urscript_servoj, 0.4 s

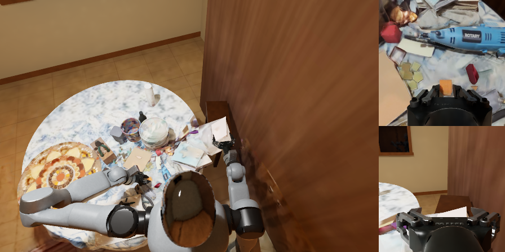R joints -81 79 31 115 8 -25 -6, 548 -226 166, 96 12 -24, 12 -99 0, 102. L joints 154 5 -71 -119 -50 23 14, 306 239 14, 22 -42 -88, -88 -48 1, 28. Camera -99 4 1314, 52 -2 -85, -3 -100 1
servoj([-1.4055, 1.3827, 0.5404, 2.0133, 0.1411, -0.4439, -0.1056]) # right
rq_move(0) # right
servoj([2.6851, 0.0941, -1.2387, -2.0715, -0.8641, 0.4027, 0.2481]) # left
rq_move(185) # left

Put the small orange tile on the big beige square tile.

servoj([2.6246, 0.0141, -1.2783, -2.1282, -0.8280, 0.4837, 0.3290]) # left
rq_move(217) # left
